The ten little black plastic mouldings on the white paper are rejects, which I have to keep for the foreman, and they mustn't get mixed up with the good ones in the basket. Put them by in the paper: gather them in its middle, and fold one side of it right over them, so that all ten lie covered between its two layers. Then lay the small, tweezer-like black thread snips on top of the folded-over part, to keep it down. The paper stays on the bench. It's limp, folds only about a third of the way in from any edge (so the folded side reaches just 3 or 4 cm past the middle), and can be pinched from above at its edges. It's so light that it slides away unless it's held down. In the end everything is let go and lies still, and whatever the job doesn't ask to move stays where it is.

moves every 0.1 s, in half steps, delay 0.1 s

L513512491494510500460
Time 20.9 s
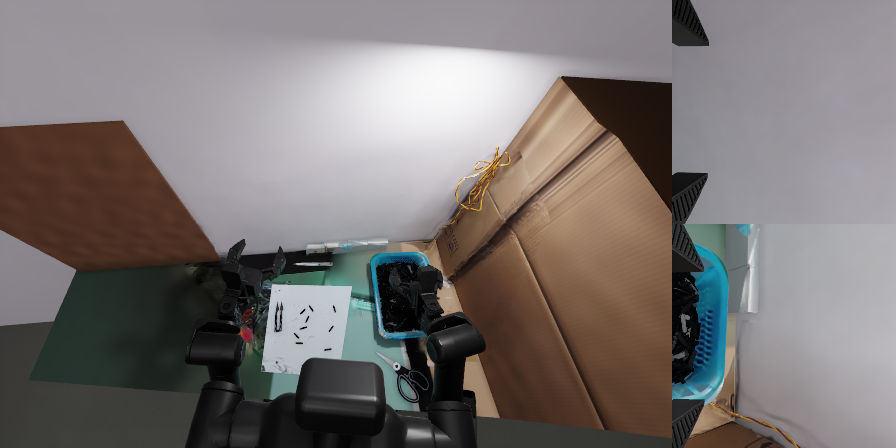C562 R567771355492560580599498511108e581763235 L451737363518526595598500481108e433768237

L527526484488518501460
L542542471476516504460
L557558460464512506460e488496559
L577564453468510506460e459490545
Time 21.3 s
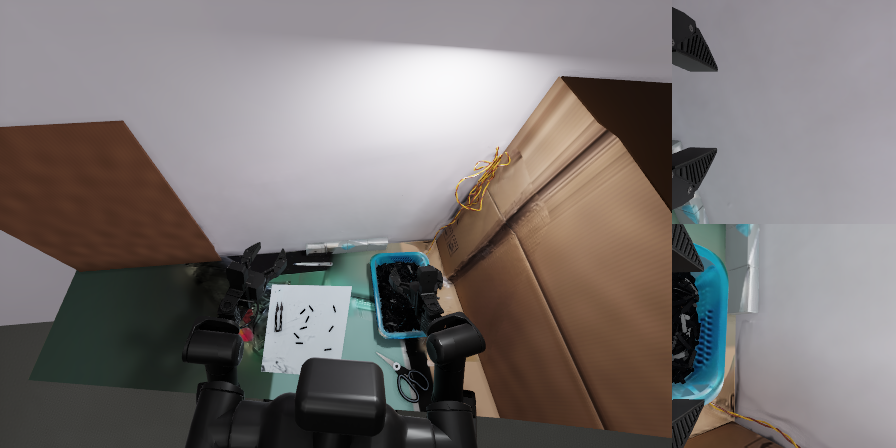C562 R567771355492560580599498511108e581763235 L458745358527540588596498471068e430768241

L538534475476502508470
L544556465461498511482e430468587
L563576448443492514494e399444605
L587598426425490517500e364410628
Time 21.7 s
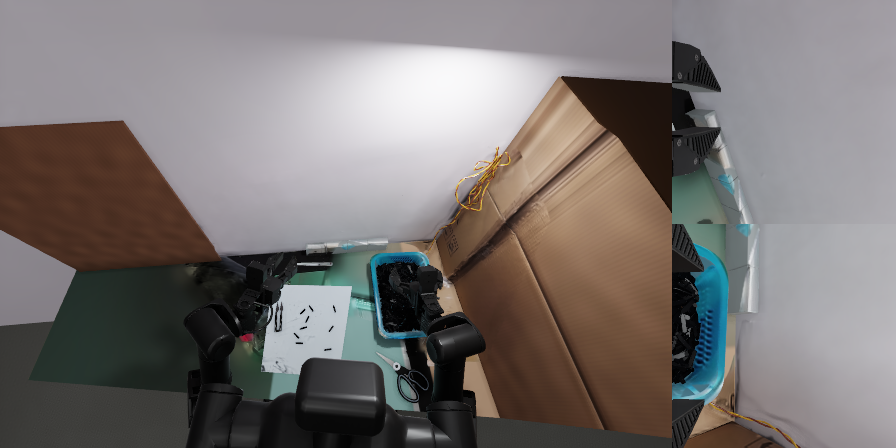C562 R567771355492560580599498511108e581763235 L469752353528551581595497469034e422764250

L598628405405480523500e318338675
L590670386386470530500e327272724
L559722370371454541500e390250742
L523754368363440554500e464244739
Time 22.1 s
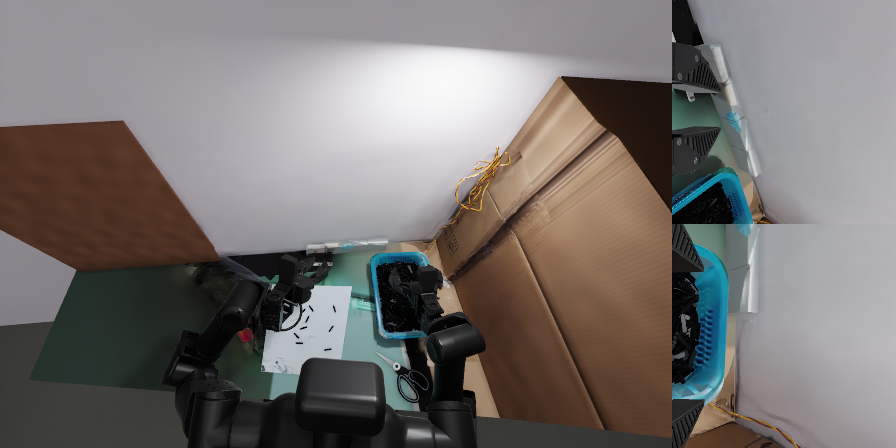C562 R567771355492560580599498511108e581763235 L496750347538563568592484463033e408752270

L488766379362426560500e520282709
L461768394366416567500e562322676
L429742427385422570500e569360634
L423694455408440564500e569396596
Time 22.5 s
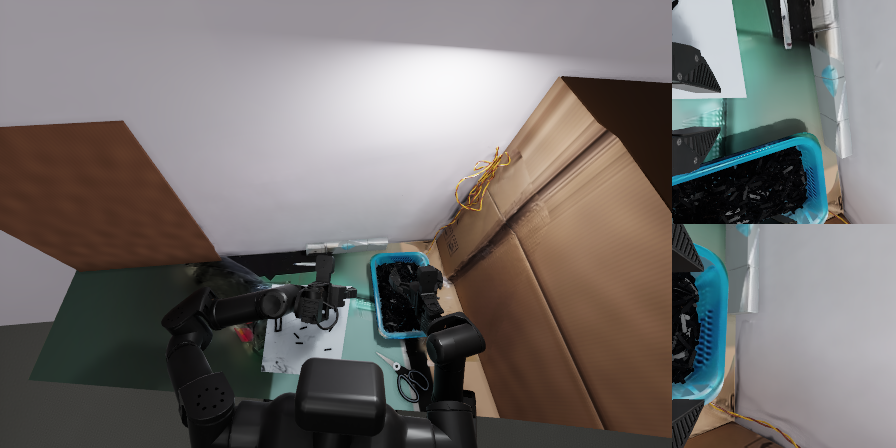C562 R567771355492560580599498511108e581763235 L513773329526593527596477486033e410733294

L435624490453464543500e544436553
L473556516493488517500
L498522502
L500508500
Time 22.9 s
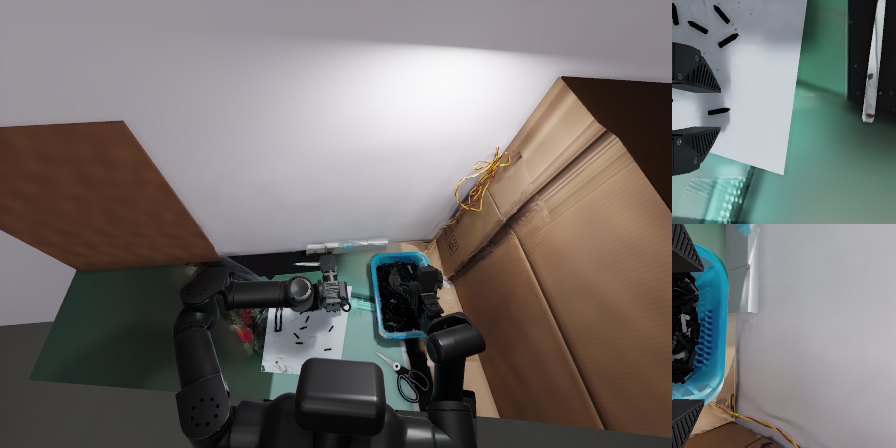C562 R567771355492560580599498511108e581763235 L505795325500600500599500511033e418721305

hold
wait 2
L500514498
L502526496
L501534492
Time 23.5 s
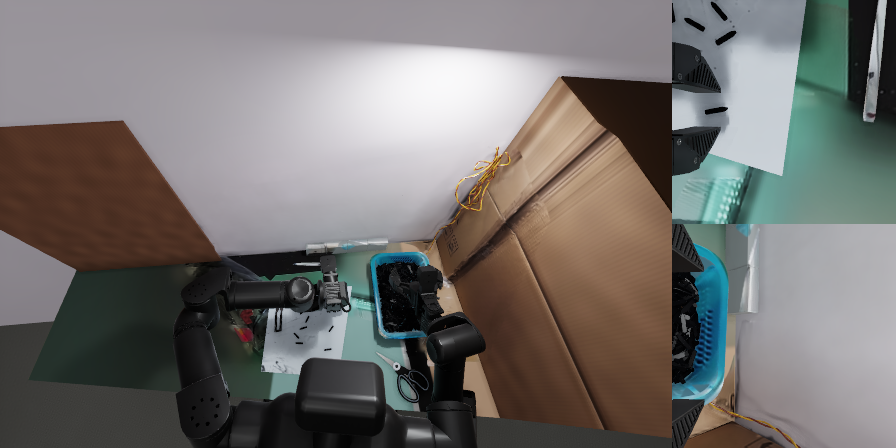C562 R567771355492560580599498511108e581763235 L505797326500600500599500511033e418722305

L502536494e509482511
L502532496e509474515
L494524502
L496518500
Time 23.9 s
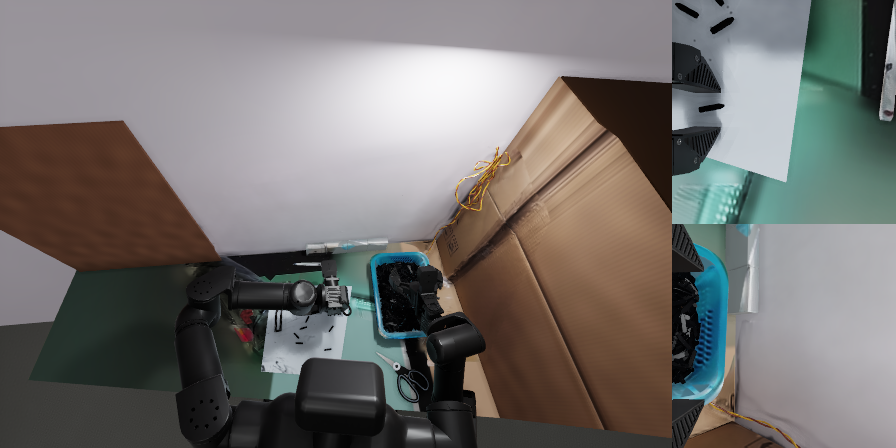C562 R567771355492560580599498511108e581763235 L505803324500600500599500511033e420720306

L498514500
L500508500e505484508
L500506498e505484508
L496506498
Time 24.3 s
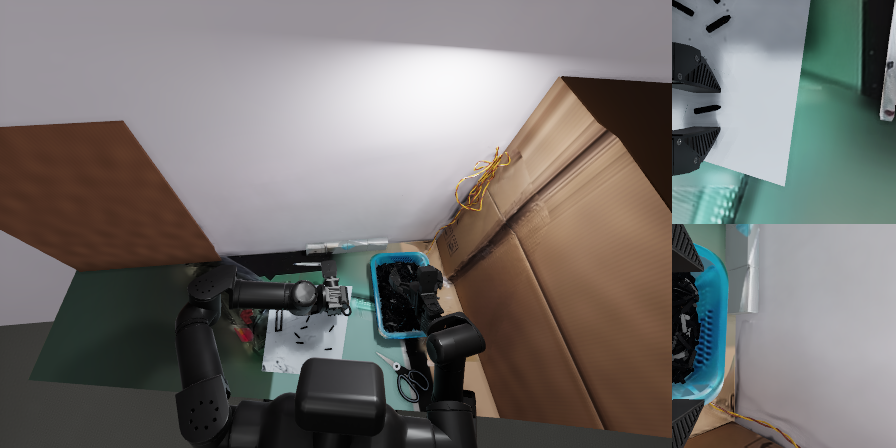C562 R567771355492560580599498511108e581763235 L506805325501600500599499511033e420719307

L496506496
L496506496
L496506496
L496506496
L496506496
L496506496500500500467
L496506496500500500467
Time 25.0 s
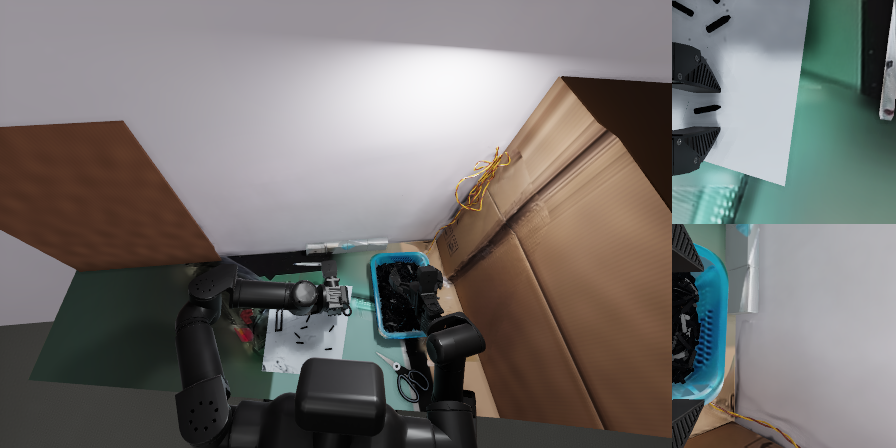C562 R567771355492560580599498511108e581763235 L506805325500600500599499511030e421718307

L496508496498500502475
L494510494498500502492e505482508
L494490494498504502500e501470510
L492468495500508502500
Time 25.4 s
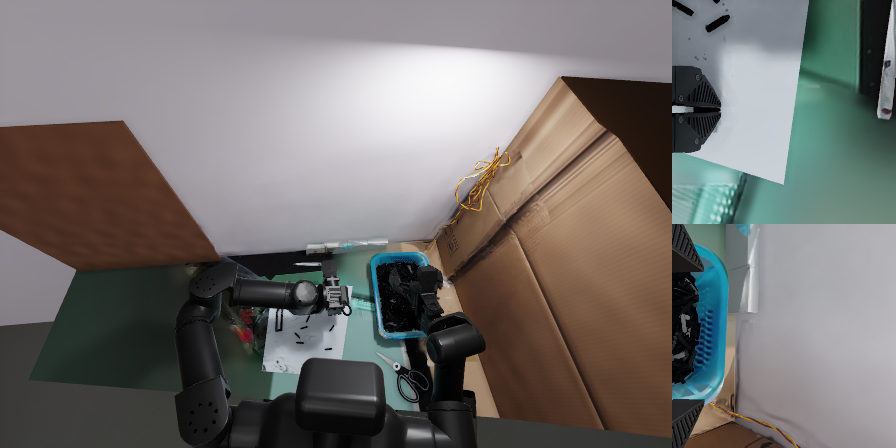C562 R567771355492560580599498511108e581763235 L506804325501600500599499511005e420716308

L469460484500518500500
L446462476500526500496
L419480463500530500496
L409492456502534500496
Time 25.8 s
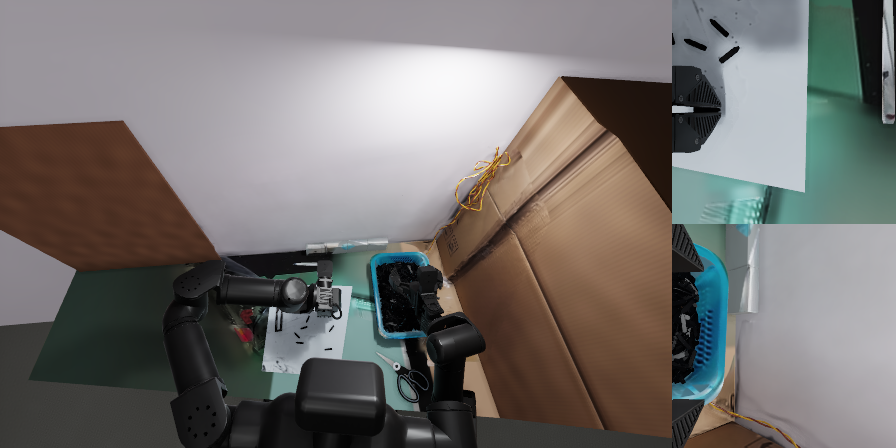C562 R567771355492560580599498511108e581763235 L498798321500600500600500497005e413710306

L425510463500530500496
L454518473500526500496
L477526488500514500496
L489532493
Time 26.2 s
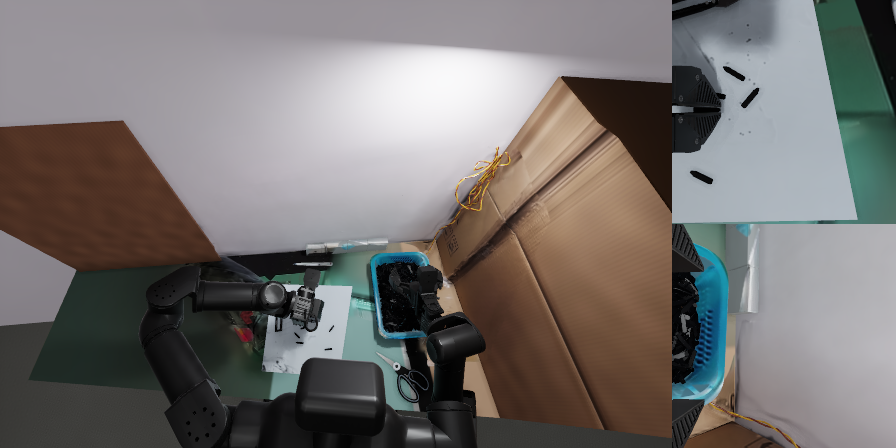C562 R567771355492560580599498511108e581763235 L485800315501600501597500477005e401707301

L496522496
L498510496
Le504492506
hold
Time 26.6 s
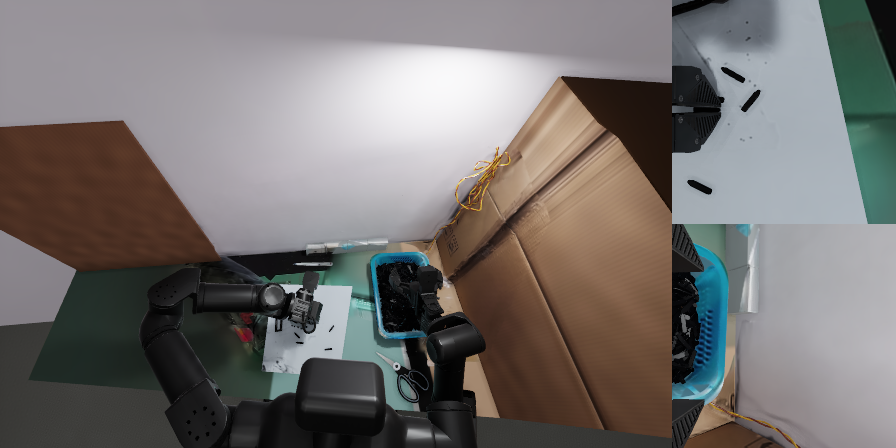C562 R567771355492560580599498511108e581763235 L484804314501600500597500476005e401708300

hold
hold
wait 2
L500480504500490500514
L501462508500482502513
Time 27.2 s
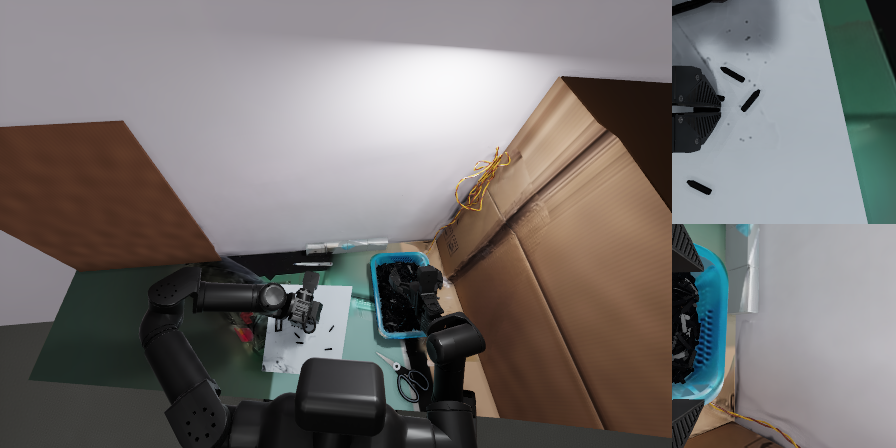C562 R567771355492560580599498511108e581763235 L484803314500600500597500478006e401707301

L503466538502456500511
L504478560502434498500
L501502550500426500500
L504518534500428500500
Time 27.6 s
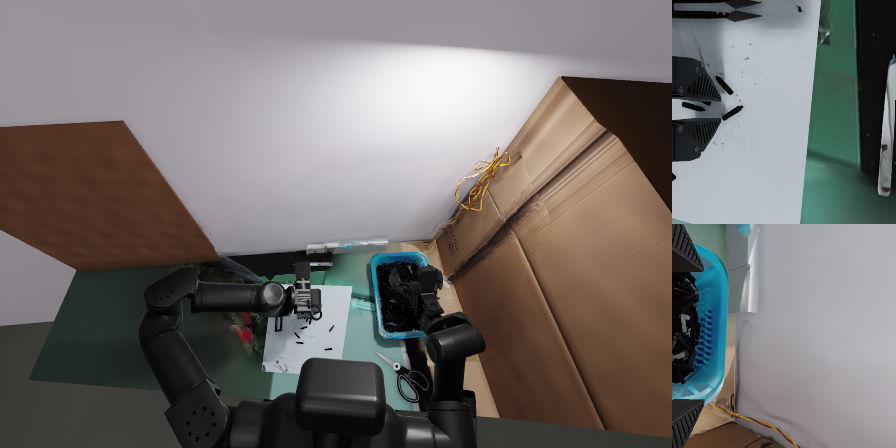C562 R567771355492560580599498511108e581763235 L484798322500600501599500514017e401708300

L505532510498452500500
L504536500498474500500
L500528500500488500500
L500520500
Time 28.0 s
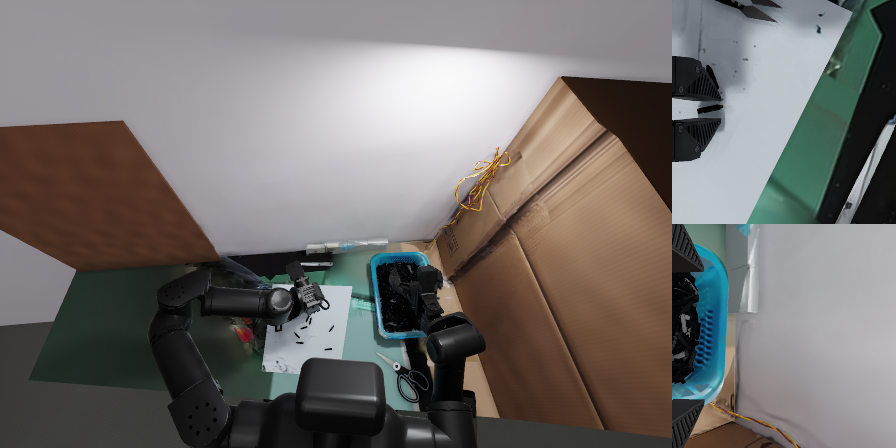C562 R567771355492560580599498511108e581763235 L485803325500600500590500543017e405714301

L498512500
L498508500
L498506500
L498506500
L498506500
L498506500
L498506500
L498506500
L498506500500498500483
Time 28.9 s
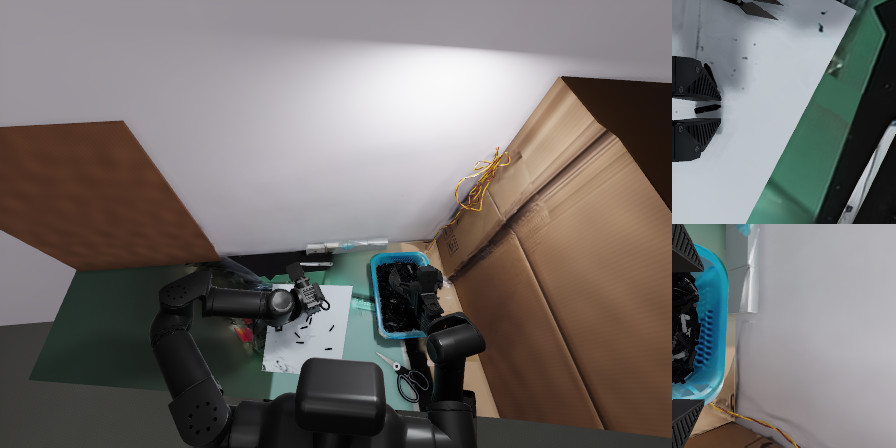C562 R567771355492560580599498511108e581763235 L485804325500600500590500544017e405715301

L498506500500498500483
L496506498498500500489
L496506496
L496496496498506500500
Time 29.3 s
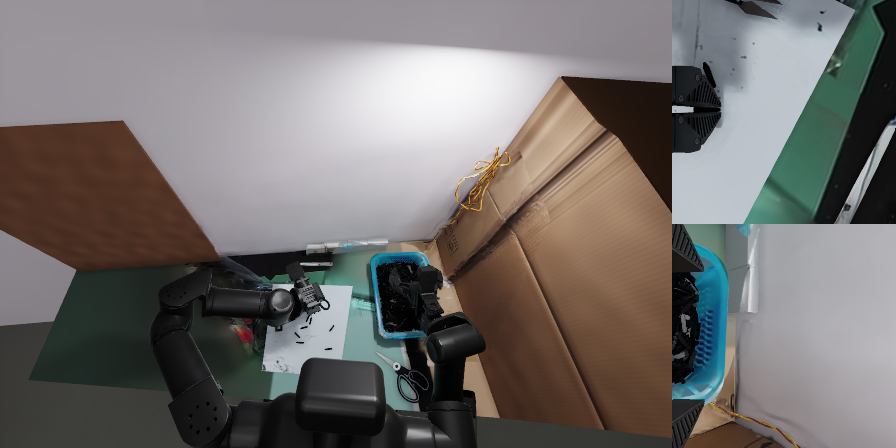C562 R567771355492560580599498511108e581763235 L485804326500600501590500544005e405714301

L496484496498512500500
L498476500500532500496
L500474504502550500496
L492476507502562500496
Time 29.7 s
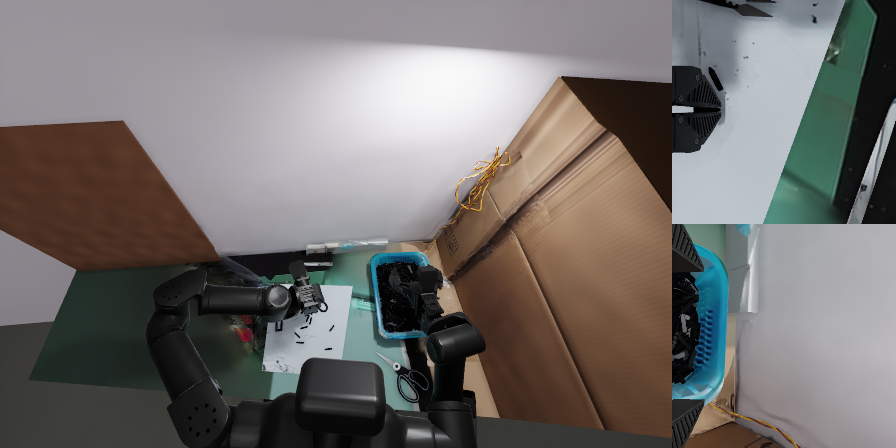C562 R567771355492560580599498511108e581763235 L485801324500600499596500527005e403711301

L488478503502568502496
L484484501502570502496
L484492495502572500496
L484502497500568500496
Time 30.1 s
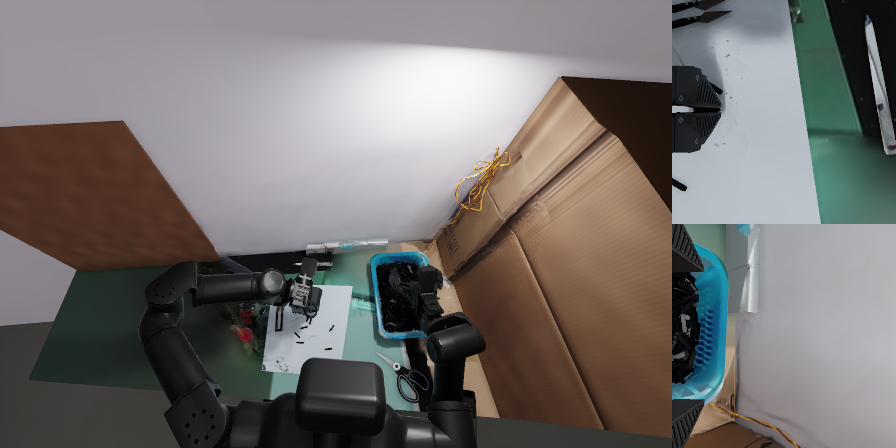C562 R567771355492560580599498511108e581763235 L484797323500600500597500476005e403704302

L486508499500566502496
L490512503502556502496
L494512502500546502496
L498520500500524500496
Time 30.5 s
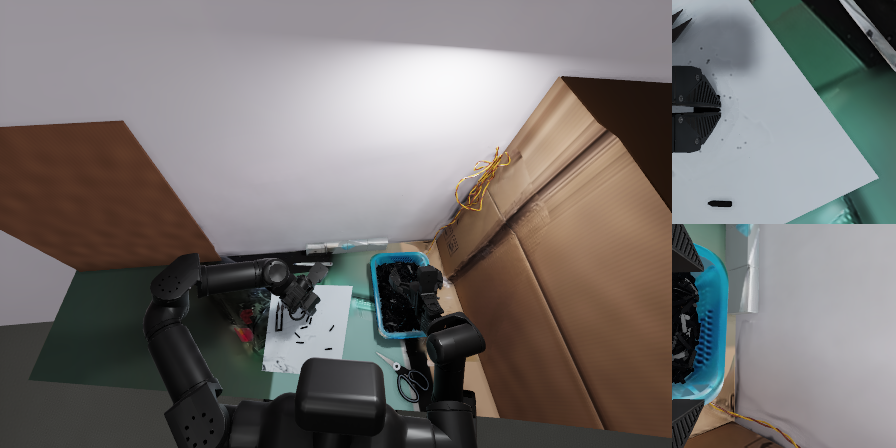C562 R567771355492560580599498511108e581763235 L481799322500600500577500436005e407701305

L500526504500506500496e506524500
L498520498e500522498
L500508500
hold
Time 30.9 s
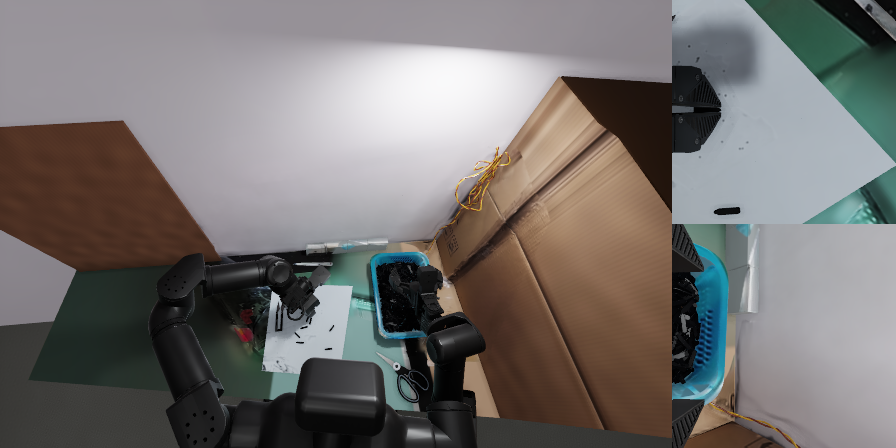C562 R567771355492560580599498511108e581763235 L481803322500600500572500431005e408704306

hold
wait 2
L504482498500500500524
L508462493500500500524
L542464475502500500520
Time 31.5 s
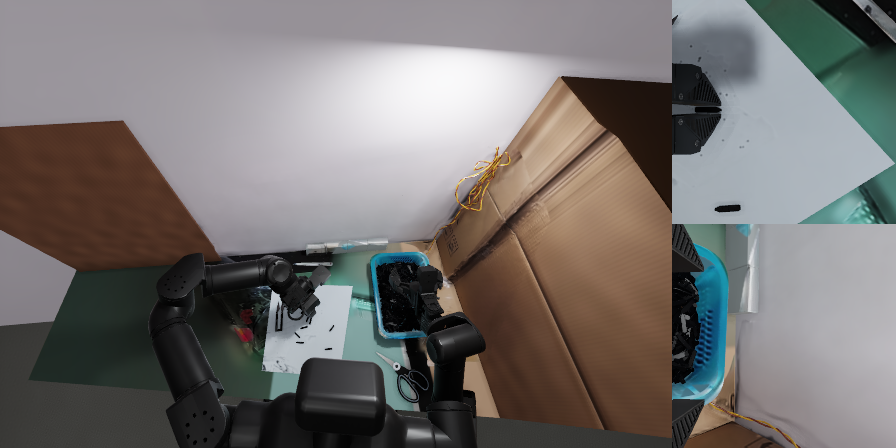C562 R567771355492560580599498511108e581763235 L482801321499600499572500431014e409703306

L571480457502500500508
L588494440
L584500440
L561514454
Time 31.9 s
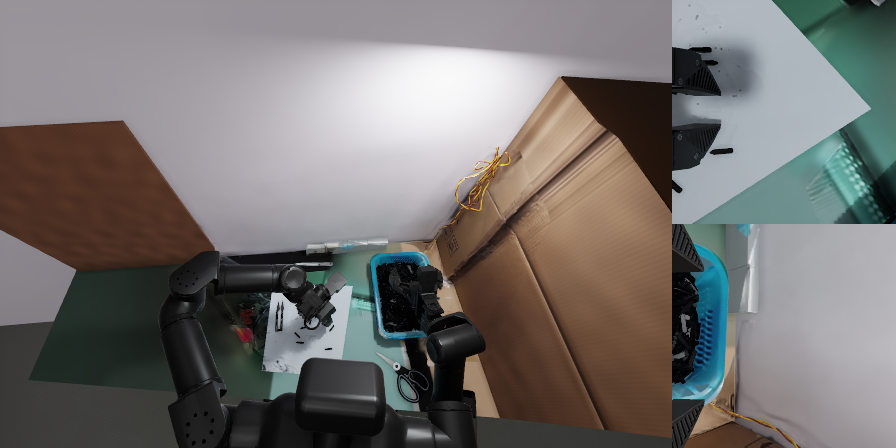C562 R567771355492560580599498511108e581763235 L496797313500600501573501432028e416703309

L540524469e528536504
L515534487e514536497
L509536491
L502528498
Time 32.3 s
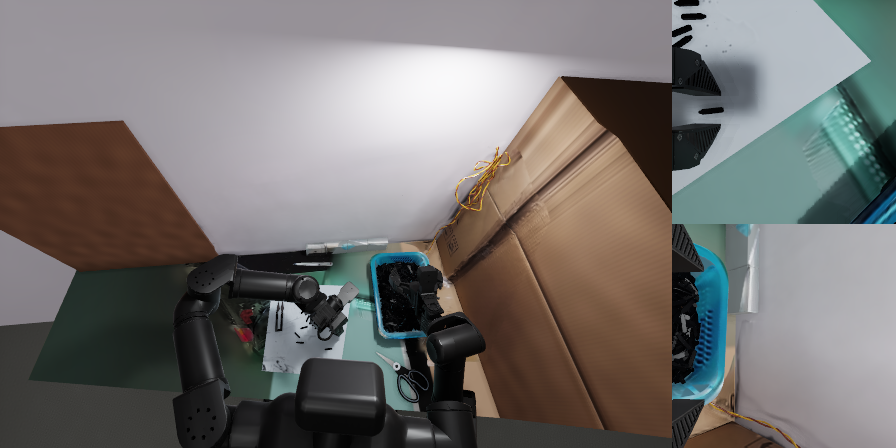C562 R567771355492560580599498511108e581763235 L503802308500600500572501431028e422709311

L500520496
L498510500
L498504498
L498504498
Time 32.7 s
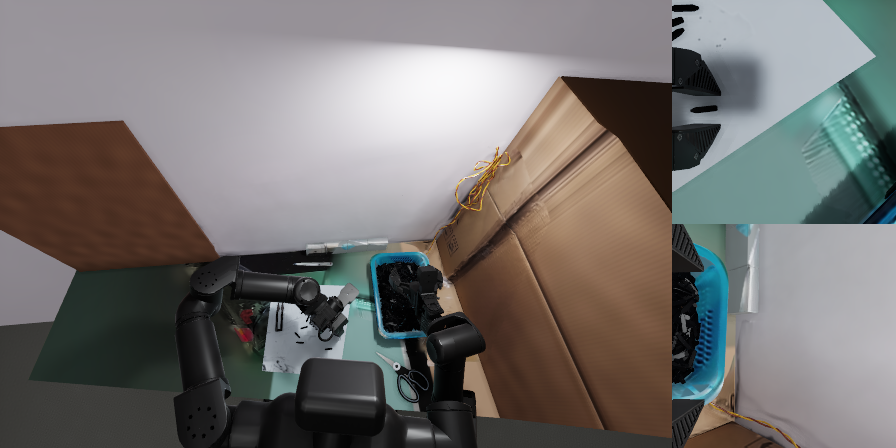C562 R567771355492560580599498511108e581763235 L503804308500600500572500431028e423711310

L498504498
L498504498
L498504498
L498504498
L498504498
L498504498500500500473
L498504498500500500473
L496506498500500500480
L494506498
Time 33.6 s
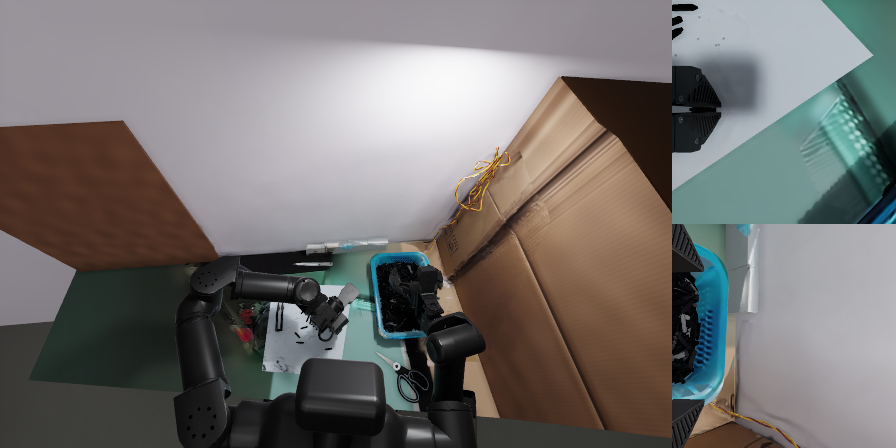C562 R567771355492560580599498511108e581763235 L504804308500600500572500431005e423710310

L494488498500502502500
L494472498500504502500
L474462508500512500496
L455460515500520500496
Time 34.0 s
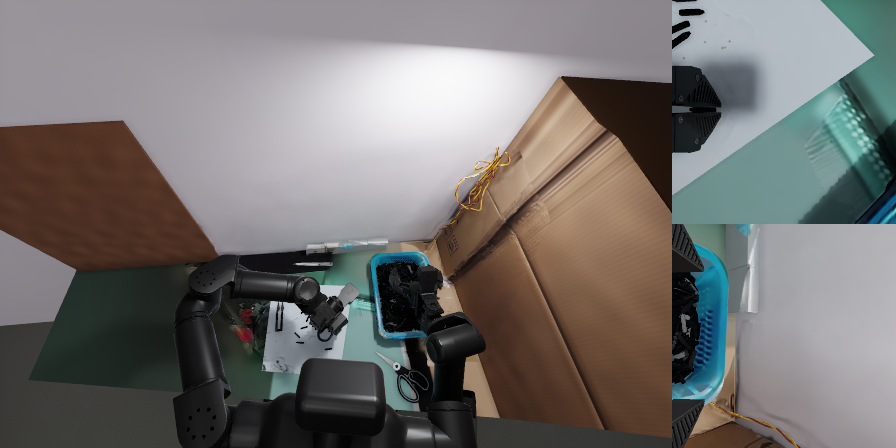C562 R567771355492560580599498511108e581763235 L502801307500600500570500429005e421708310

L424476527502522500496
L404490531502526500496
L402498529500524500496
L420498526500524500496e450504473
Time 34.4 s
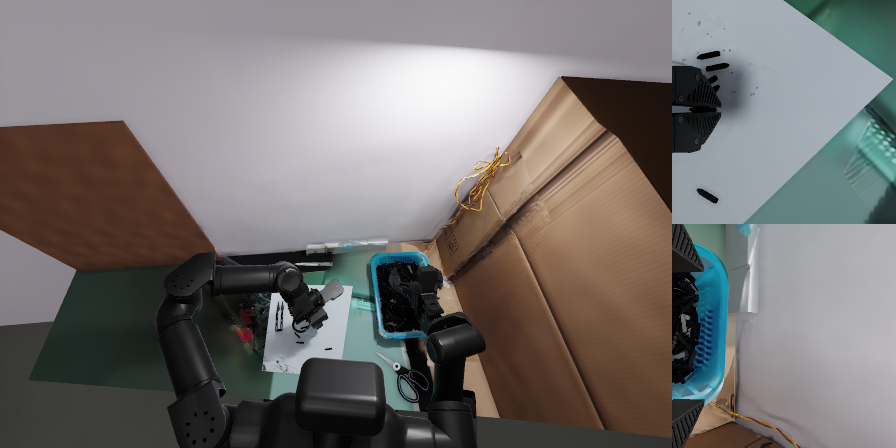C562 R567771355492560580599498511108e581763235 L486798312500600500556500417005e412704307

L445508518500520500496e469512480
L466520508498516498496
L484526501498508500496
L494528498
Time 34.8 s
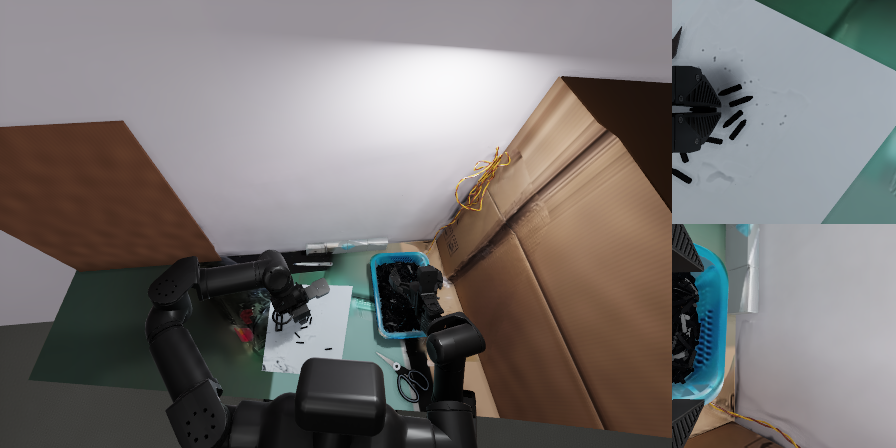C562 R567771355492560580599498511108e581763235 L476800316500600500544500410005e406705304

L500520498
L500508496
hold
hold
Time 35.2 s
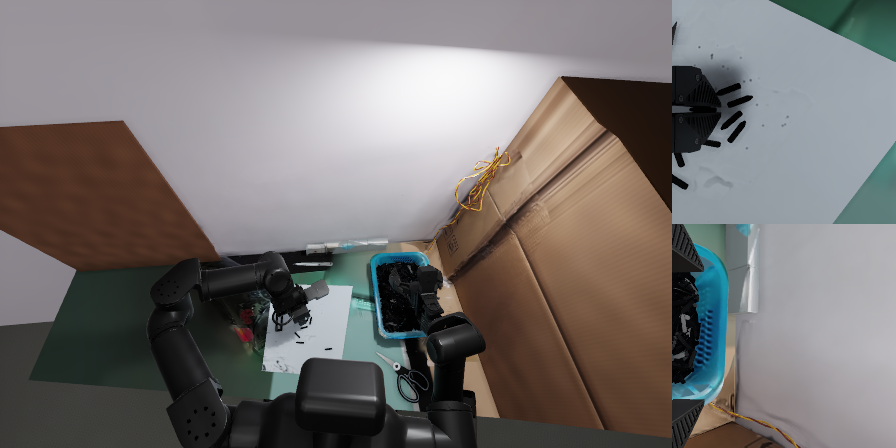C562 R567771355492560580599498511108e581763235 L475803316499600500544500410005e406707304

L500484496500504500514
L501466492500508500513
L501466462502520498511
L501476434502530498500
L502490416500536500500e500486502
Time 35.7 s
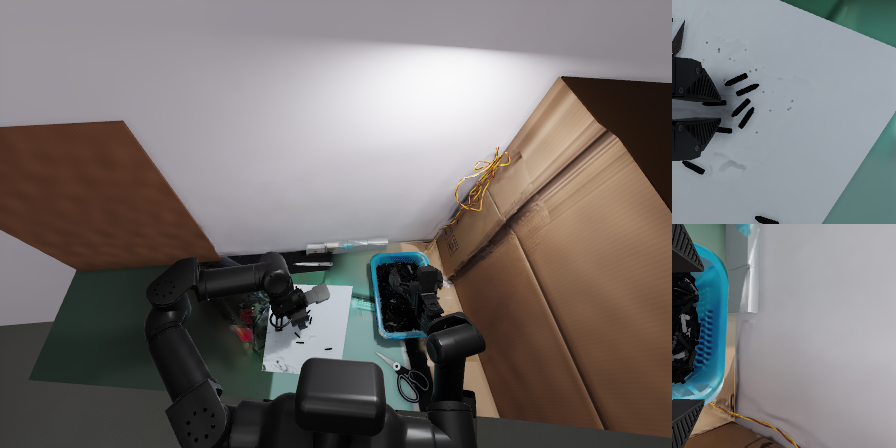C562 R567771355492560580599498511108e581763235 L475798310500600500535500406016e405705304

L504498418500540500500e509488507
L502512440500538500500
L499524462500534500500
L501530480498520500500
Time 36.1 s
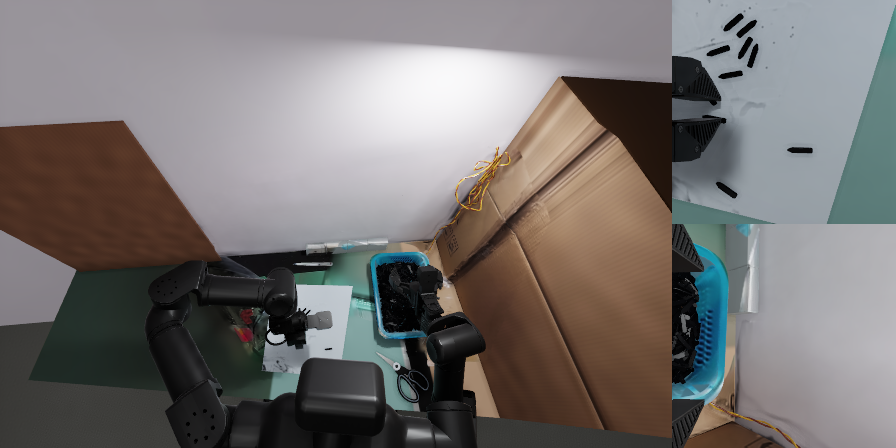C562 R567771355492560580599498511108e581763235 L476799298500600501510501400017e406704304

L501530486498510500500e511494507
L500522496e511480509
L494514498
L496508500
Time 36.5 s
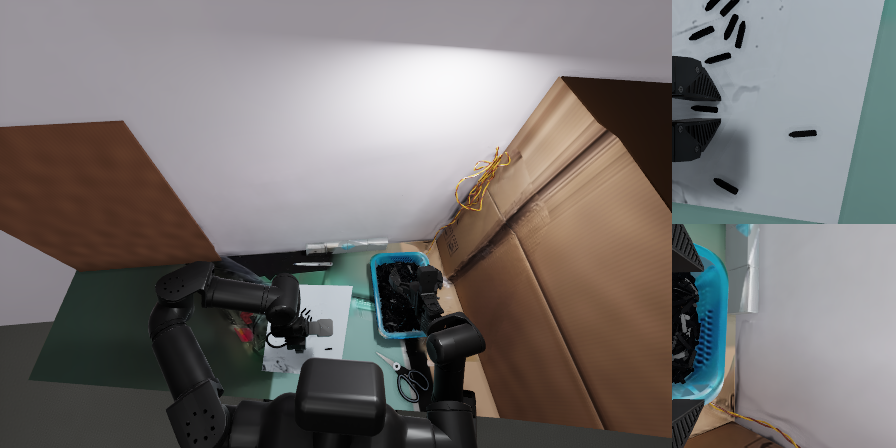C562 R567771355492560580599498511108e581763235 L476804295501600500503500400017e408705305

L498506500
L498504500
L498504498
L498504498
L498504500
L498506500
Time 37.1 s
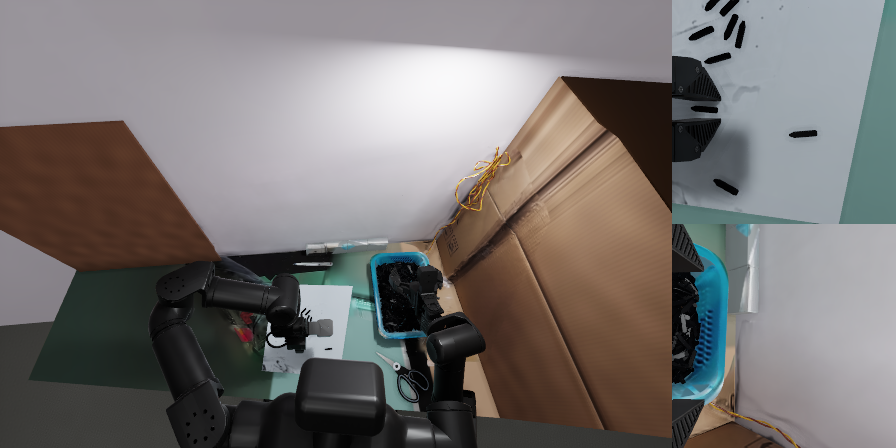C562 R567771355492560580599498511108e581763235 L476804295500600500503500400017e408705305

L498506500
L498502500500500500483
L498500500500500500483
L498502498500500500488
L496502496e506480506
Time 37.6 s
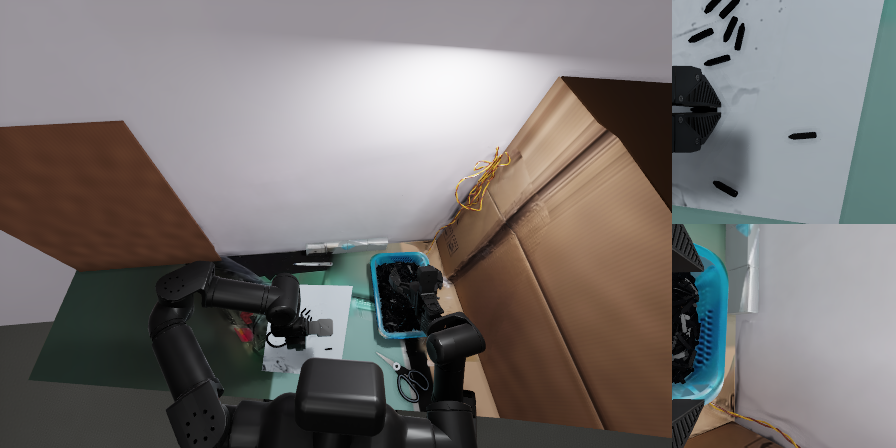C562 R567771355492560580599498511108e581763235 L476804296501600501502501400005e408704305

L496486496498498502500e504466506
L496470496498496502500
L500464528502484500496
L499464550502472500496
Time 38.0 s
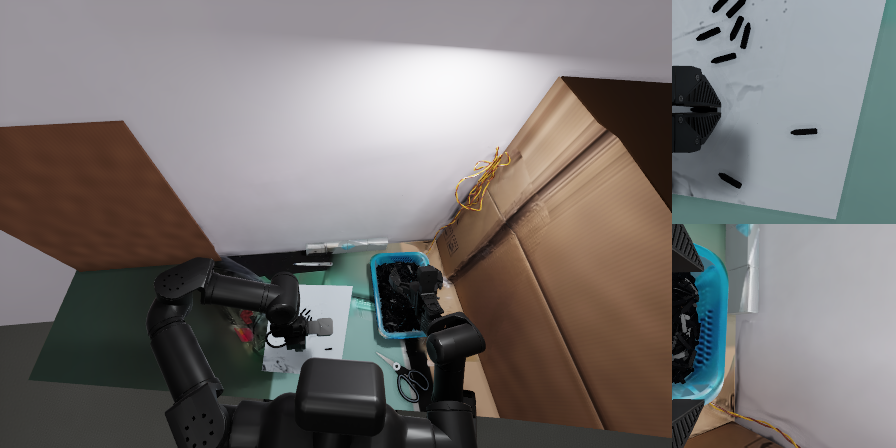C562 R567771355492560580599498511108e581763235 L476801295500600499506499400005e408699306

L499480572504464500496
L497494578504464500496
L496512558502470500496
L496522536500476500496
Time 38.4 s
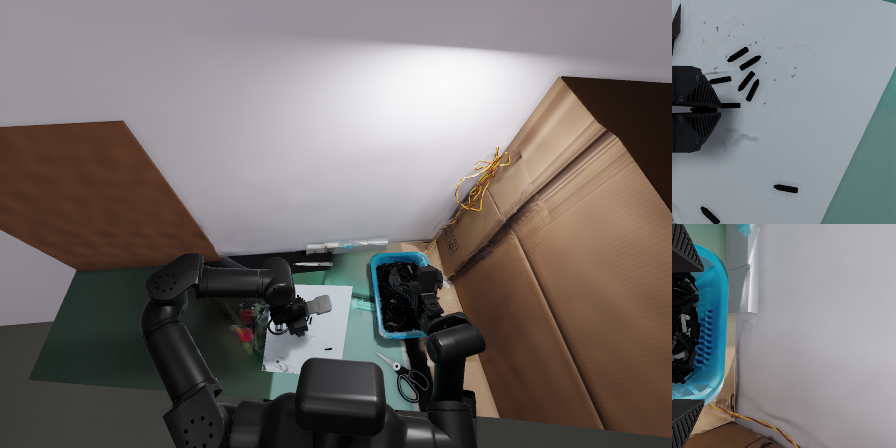C562 R567771355492560580599498511108e581763235 L476798308500600500528500404005e407697305

L497530512498486500496
L496532504
L498520498
L500506496
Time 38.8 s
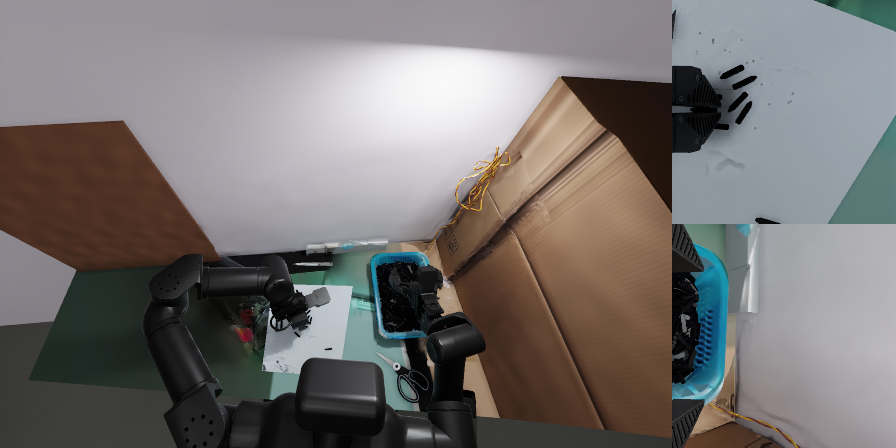C562 R567771355492560580599498511108e581763235 L476803311500600500536500407005e407699305

hold
hold
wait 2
L502482498500502500524
L506464496500502500524
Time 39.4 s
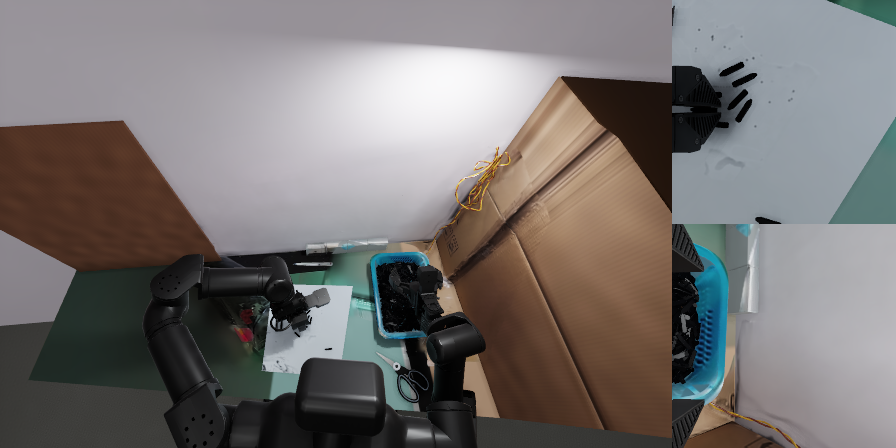C562 R567771355492560580599498511108e581763235 L476803311500600500536500407006e407699306

L533466478502506500520
L557478458502510500508
L574490437500514500500
L578498435500514500500
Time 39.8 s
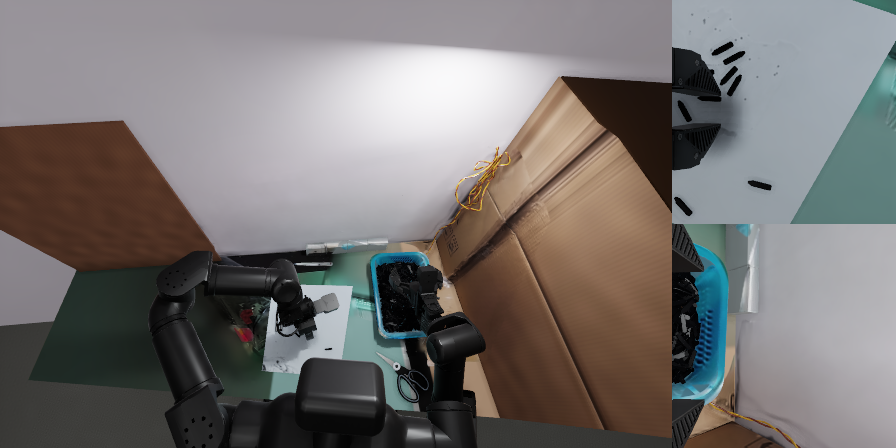C562 R567771355492560580599498511108e581763235 L484797304500600500532500405027e413697308

L574502437500514500500
L566504439500512500500
L545514457500512500500e551528511
L526526472498512500500e534534506
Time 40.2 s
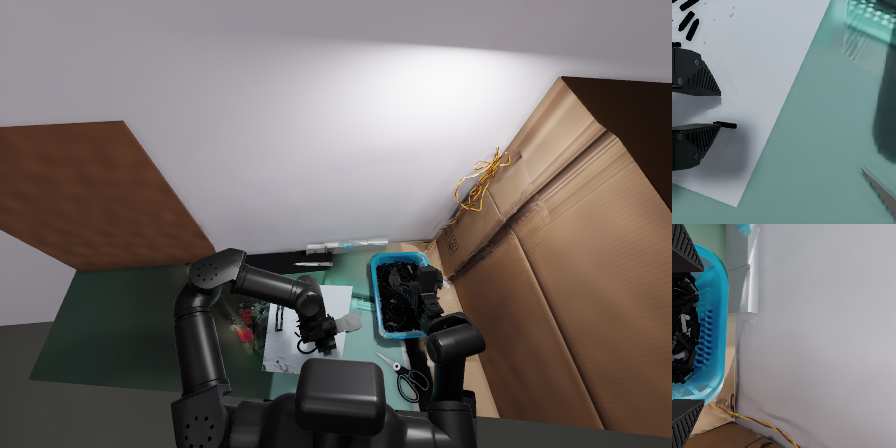C562 R567771355492560580599498511108e581763235 L498798293500600501524501403028e427698313

L513532487
L506532494
L500526498
L500518496
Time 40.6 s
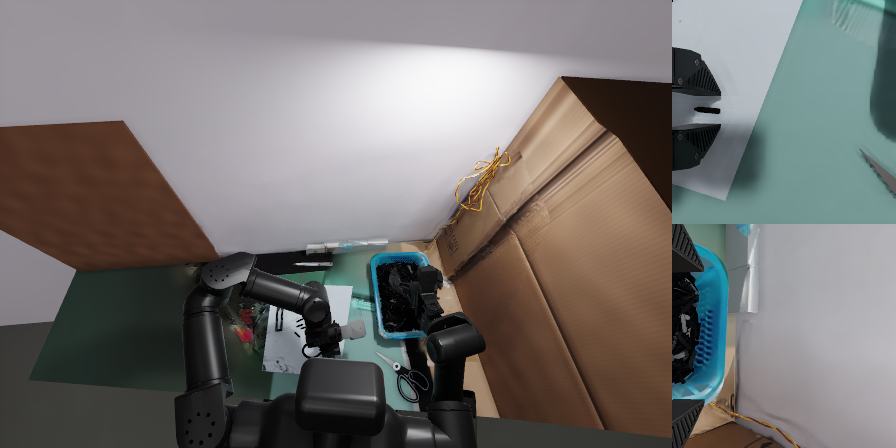C562 R567771355492560580599498511108e581763235 L501803291500600500520500402028e431703314

L500508498
L500504498
L500504498
L500504498
L500504498
L500504498
L500504498
L500504498
L500502498500500500473
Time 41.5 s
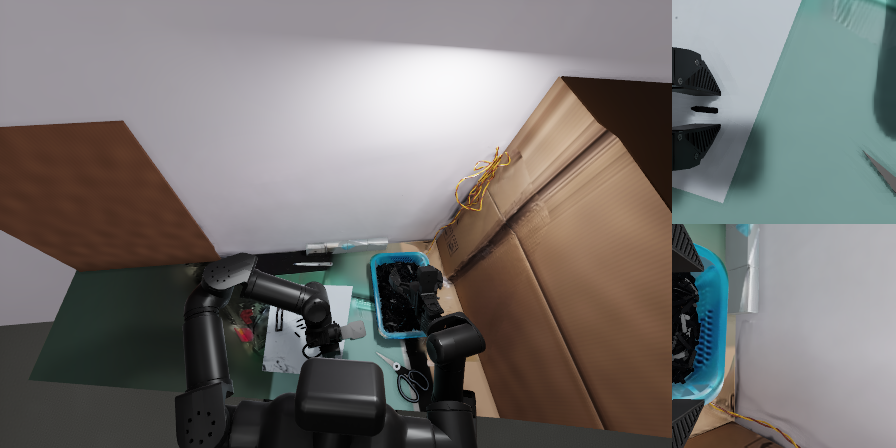C562 R567771355492560580599498511108e581763235 L501805291500600500520500402028e431704314

L500502498500500500473
L498504498500500502480
L496504496
L494484496
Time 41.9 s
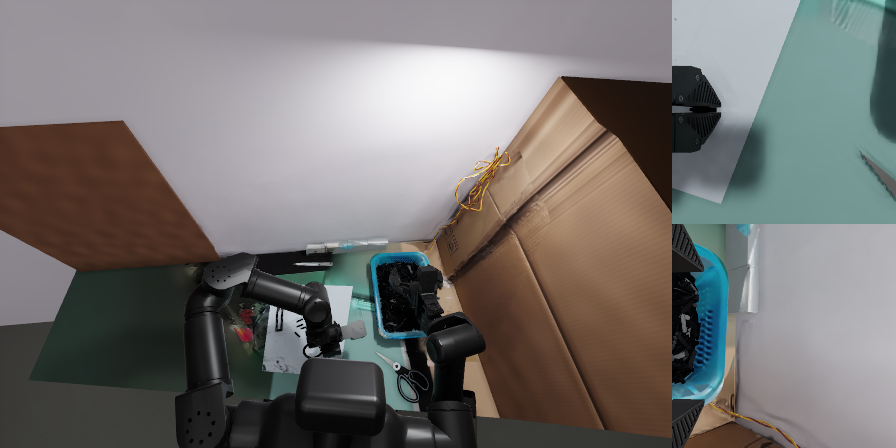C562 R567771355492560580599498511108e581763235 L501804291500600501520501402005e431704314

L492462499498498500500
L470460524502492500496
L445468548502488500496
L424484559500484500496
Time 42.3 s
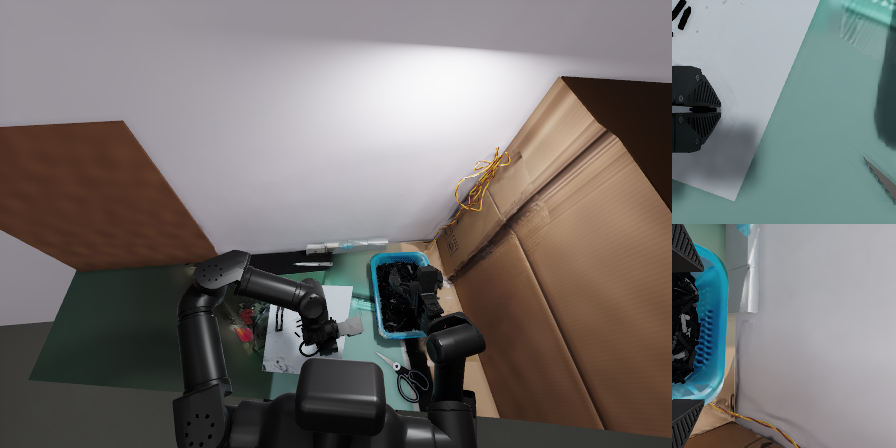C562 R567771355492560580599498511108e581763235 L496799293500600500524500403005e426700313

L420492564502484498496
L437508548502484500496
L458516531500486500496e458520479
L479528513498494500496e479528487
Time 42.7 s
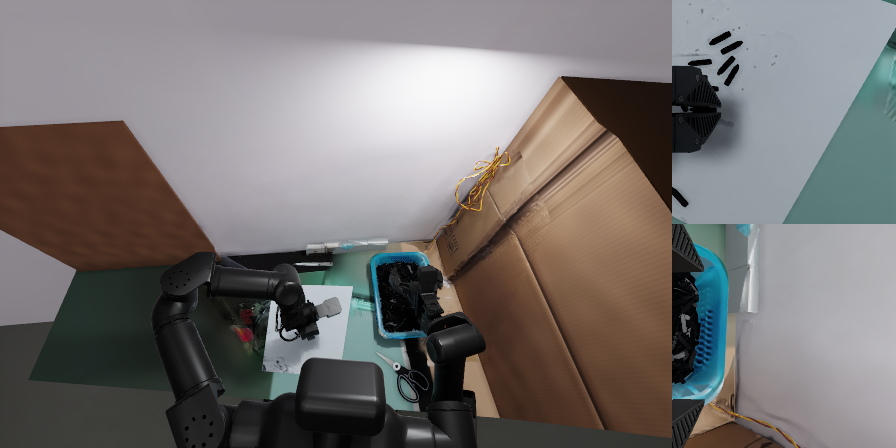C562 R567771355492560580599498511108e581763235 L483799304500600501534501406005e412699308

L490534505
L500520498
L500506498
hold
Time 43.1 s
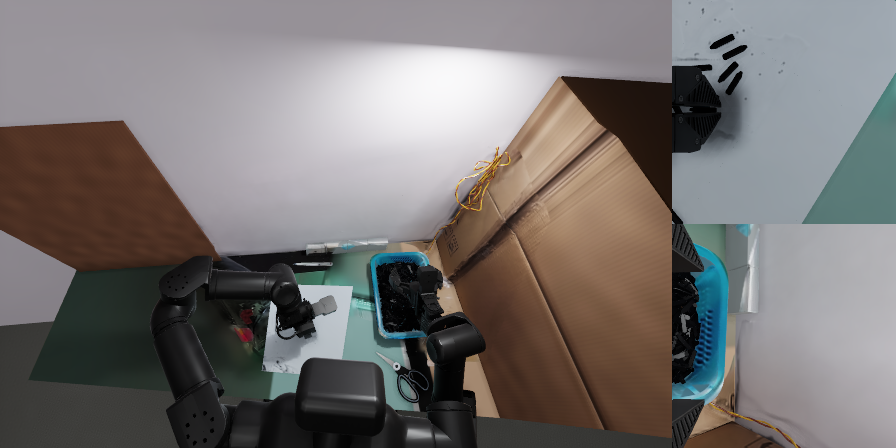C562 R567771355492560580599498511108e581763235 L481803305500600500536500407005e410703307

hold
L500484496500502500518
L502466494500504500518
L504466468502514498515
L504474440502522498506
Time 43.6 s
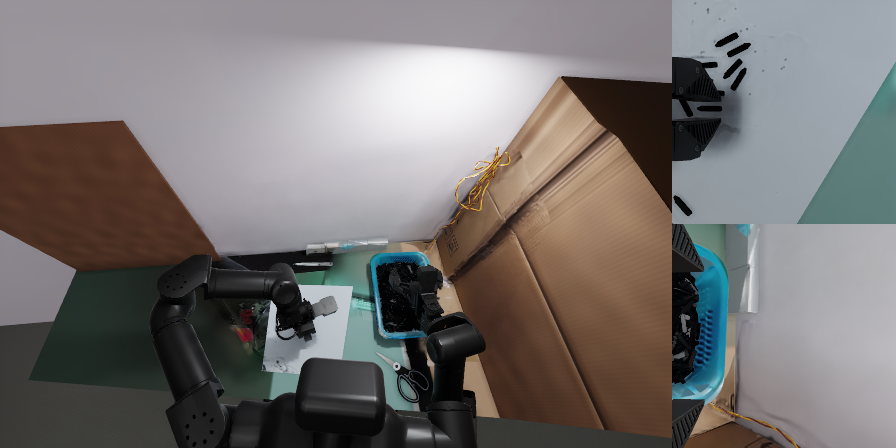C562 R567771355492560580599498511108e581763235 L481800303500600500534500406018e410701307

L502488408500530500500
L503496402500532500500
L503502404498532500500
L502504416498532500500
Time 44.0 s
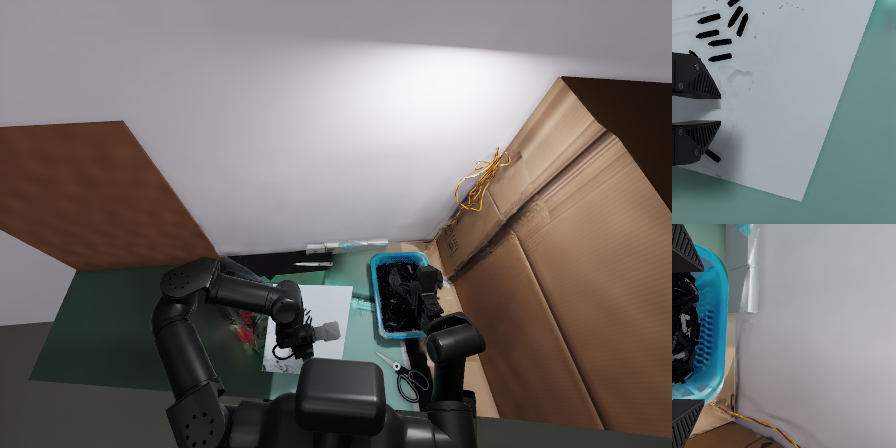C562 R567771355492560580599498511108e581763235 L482797287500600501514501401021e411702308

L502516444500528500500
L500526464500526500500e522534504
L497530480498516502500e512534499
L499530488498508500500
